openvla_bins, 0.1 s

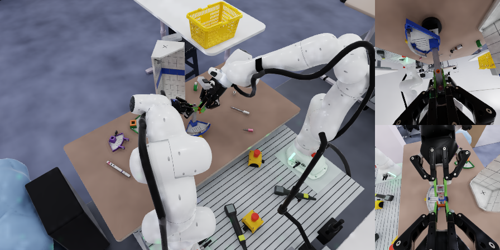R 71 -84 1361, -57 71 41, -48 -69 54, 24. L 33 -84 1329, 76 0 65, -46 -70 54, 19. Camera 1171, 0 -63 -78

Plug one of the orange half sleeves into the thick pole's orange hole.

127 129 127 128 128 128 0 128 128 128 128 128 128 0
